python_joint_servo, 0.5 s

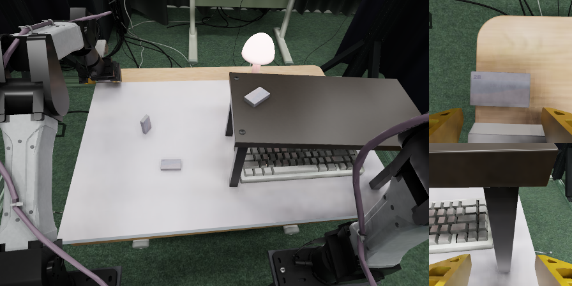R joints -96 78 36 -49 -65 -91, 132 -451 123, 91 -9 -41, -9 -100 0, 50. L joints 1 151 130 -43 0 -2, 606 260 5, 44 0 -90, 4 -100 2, 61. Camera -86 13 558, 60 -12 -79, -11 -99 6
right.servo_j([-1.674, 1.364, 0.627, -0.850, -1.137, -1.589])
right.gripper.move(0.050)
left.servo_j([0.015, 2.637, 2.266, -0.751, 0.007, -0.034])
left.gripper.move(0.061)

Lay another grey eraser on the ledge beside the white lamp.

left.servo_j([-0.137, 2.281, 1.986, -1.082, 0.016, -0.728])
left.gripper.move(0.050)
